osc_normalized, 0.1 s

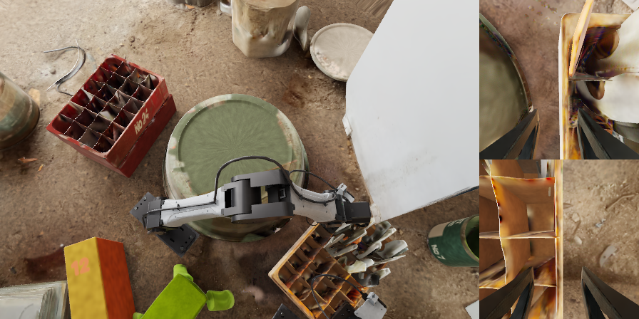R 136 -338 129, 27 -5 -96, -12 -99 2, 53. L 344 -120 142, 27 -4 -96, -12 -99 1, 43. Camera 37 -4 1055, 30 23 -93, 61 -79 0

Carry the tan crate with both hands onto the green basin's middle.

[0.017, -0.010, -0.020, -0.008, -0.010, 0.001, -0.06, 0.010, -0.002, -0.020, -0.005, -0.004, 0.001, 0.11]
